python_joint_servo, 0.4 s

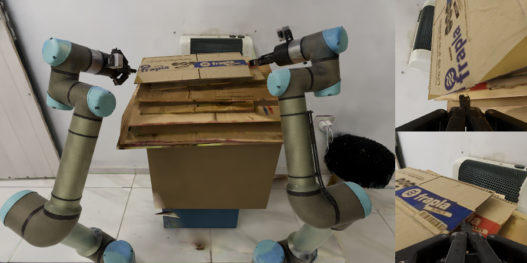R joints -75 -78 -45 -86 115 -192, 380 -226 889, 66 61 -44, 67 -74 0, 1. L joints 60 -112 55 -97 -91 -106, 362 238 860, 75 -47 -47, -54 -2 -84, 0. Camera -564 1 1213, 83 -1 -56, -1 -100 1
right.servo_j([-1.308, -1.367, -0.788, -1.499, 2.001, -3.355])
right.gripper.move(0.001)
left.servo_j([1.039, -1.948, 0.967, -1.687, -1.592, -1.857])
left.gripper.move(0.000)

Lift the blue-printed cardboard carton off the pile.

right.gripper.move(0.000)
left.servo_j([1.007, -1.949, 0.963, -1.679, -1.563, -1.872])
